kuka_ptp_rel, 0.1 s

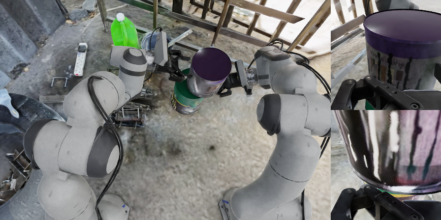R joints -5 33 -11 -111 72 90 33, 564 -202 151, -1 96 -28, 100 0 -2, 88. L joints -13 16 -6 -112 -85 118 -57, 567 -95 309, 1 -95 -33, -100 -1 -1, 87. Camera 37 50 1124, 38 -3 -93, -5 -100 1

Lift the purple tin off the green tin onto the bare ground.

R: PTP_REL {A1 -0.01, A2 0.12, A3 0.02, A4 0.16, A5 0.02, A6 0.01, A7 0.01}
L: PTP_REL {A1 0.02, A2 -0.07, A3 0.02, A4 0.20, A5 0.15, A6 -0.05, A7 -0.29}
L: GRIP(87.1)
